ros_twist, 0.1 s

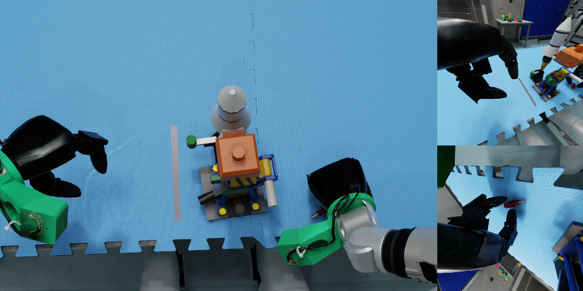R 270 -181 23, -6 -23 -97, 87 46 -17, 23, tips -2 68 133, -3 98 132, -43 38 56. L 300 201 191, -17 -32 -93, -61 78 -16, 35, tips 10 -65 134, 8 -104 135, -37 -38 67. Camera 79 29 1040, 29 -2 -96, -7 -100 0

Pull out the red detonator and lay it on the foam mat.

right_twist: {linear: {x: -0.001, y: 0.004, z: 0.025}, angular: {x: 0.00, y: 0.00, z: 0.00}}
right_gripper: {position: 0.032}
right_thumb: {thumb_x: 0.000, thumb_y: 0.000, thumb_z: 0.000}
right_index: {index_x: 0.000, index_y: 0.000, index_z: 0.000}
right_middle: {middle_x: 0.000, middle_y: 0.000, middle_z: 0.000}
left_twist: {linear: {x: 0.000, y: 0.000, z: 0.000}, angular: {x: 0.00, y: 0.00, z: 0.00}}
left_gripper: {position: 0.041}
left_thumb: {thumb_x: 0.000, thumb_y: 0.000, thumb_z: 0.000}
left_index: {index_x: 0.000, index_y: 0.000, index_z: 0.000}
left_middle: {middle_x: 0.000, middle_y: 0.000, middle_z: 0.000}
